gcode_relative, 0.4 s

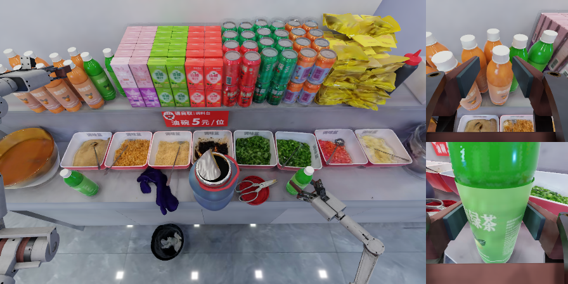R 715 -398 96, 83 49 -27, 50 -86 -1, 61. L 957 480 472, 91 0 -42, 1 -100 1, 46. Base. Camera 395 -40 882, 54 1 -84, 0 -100 -1

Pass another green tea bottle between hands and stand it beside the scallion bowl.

T1 G91 G1 X0.8 Y0.1 Z1.5 A0.0 B-0.5 C0.0 S78.0
T2 G91 G1 X34.4 Y-6.0 Z-11.7 A0.0 B-0.1 C0.0 S47.0
